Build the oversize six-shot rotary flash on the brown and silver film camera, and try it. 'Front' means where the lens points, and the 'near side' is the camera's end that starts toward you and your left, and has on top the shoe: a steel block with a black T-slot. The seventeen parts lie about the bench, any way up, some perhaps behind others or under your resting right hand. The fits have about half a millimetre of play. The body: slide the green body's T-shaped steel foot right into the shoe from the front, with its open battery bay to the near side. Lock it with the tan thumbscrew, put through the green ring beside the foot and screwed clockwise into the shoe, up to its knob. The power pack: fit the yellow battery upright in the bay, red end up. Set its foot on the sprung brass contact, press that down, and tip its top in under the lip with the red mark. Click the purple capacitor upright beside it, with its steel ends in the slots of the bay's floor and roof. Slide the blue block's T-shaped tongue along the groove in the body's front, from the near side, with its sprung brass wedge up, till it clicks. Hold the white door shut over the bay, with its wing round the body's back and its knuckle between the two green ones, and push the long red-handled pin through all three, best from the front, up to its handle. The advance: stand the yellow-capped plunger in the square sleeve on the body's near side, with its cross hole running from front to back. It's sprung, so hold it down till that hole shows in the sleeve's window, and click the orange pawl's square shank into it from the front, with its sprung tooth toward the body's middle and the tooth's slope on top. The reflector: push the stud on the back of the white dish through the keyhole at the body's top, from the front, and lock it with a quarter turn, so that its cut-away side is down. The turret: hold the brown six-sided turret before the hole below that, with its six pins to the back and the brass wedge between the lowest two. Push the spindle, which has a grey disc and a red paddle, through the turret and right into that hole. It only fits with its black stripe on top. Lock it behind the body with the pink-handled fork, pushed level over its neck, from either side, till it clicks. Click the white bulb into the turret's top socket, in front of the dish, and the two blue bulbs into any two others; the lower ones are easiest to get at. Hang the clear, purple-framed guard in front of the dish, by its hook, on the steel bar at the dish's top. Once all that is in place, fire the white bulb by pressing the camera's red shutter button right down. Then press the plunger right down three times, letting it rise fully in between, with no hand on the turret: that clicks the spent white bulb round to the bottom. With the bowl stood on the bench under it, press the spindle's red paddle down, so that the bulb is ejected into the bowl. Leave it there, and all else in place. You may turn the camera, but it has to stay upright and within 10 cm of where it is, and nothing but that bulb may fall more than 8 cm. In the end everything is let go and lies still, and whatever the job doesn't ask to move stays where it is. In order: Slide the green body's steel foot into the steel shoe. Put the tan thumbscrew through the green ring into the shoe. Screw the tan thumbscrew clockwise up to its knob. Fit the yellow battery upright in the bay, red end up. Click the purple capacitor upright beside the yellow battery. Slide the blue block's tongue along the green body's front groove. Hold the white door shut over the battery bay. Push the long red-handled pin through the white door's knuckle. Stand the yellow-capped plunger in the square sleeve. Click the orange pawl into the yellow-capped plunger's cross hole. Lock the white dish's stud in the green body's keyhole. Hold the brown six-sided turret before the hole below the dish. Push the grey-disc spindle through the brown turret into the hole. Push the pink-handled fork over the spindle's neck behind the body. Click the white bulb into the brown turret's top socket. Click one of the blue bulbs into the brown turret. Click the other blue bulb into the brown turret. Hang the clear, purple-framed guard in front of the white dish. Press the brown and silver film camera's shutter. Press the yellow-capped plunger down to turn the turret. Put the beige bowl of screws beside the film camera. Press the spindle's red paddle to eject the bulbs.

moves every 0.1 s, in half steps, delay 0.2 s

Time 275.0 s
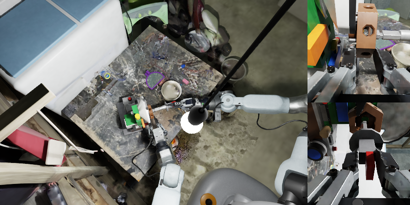C571 R512727325400501496499400500020e669690311 L492731314469526591595497532022e491670168

R500496500
R499496499
R499496499
R500496500
R500496500
R500496500
R499494499
R499494499
R500496500
hold
hold
hold
L501498499500502500490
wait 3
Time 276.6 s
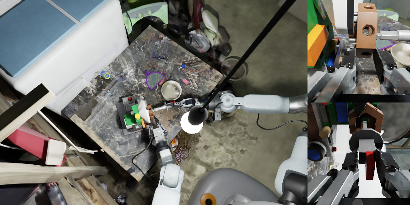C571 R513727325400501496499400500020e669690311 L492731314470526592595497532022e491670167

hold
L500502497
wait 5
R494498497499502501490
R489496495
R490500490499502501490
R490502493
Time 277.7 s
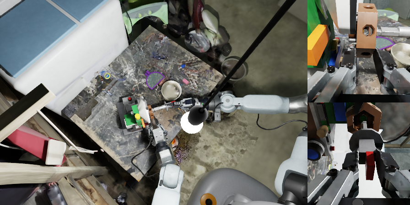C571 R511725325400500497500400500020e668689312 L492731314470526592595497532022e491670167

R488506492
R490506493
R496506499
R500504500
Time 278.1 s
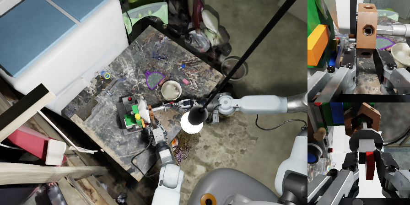C571 R509725323400499498501400501020e666688313 L492731314470526592595497532022e491670167

R500504500
R500504500
R500504500
R500504500
R500504500
R500504500
hold
hold
hold
R500502503
R500504503501498499490
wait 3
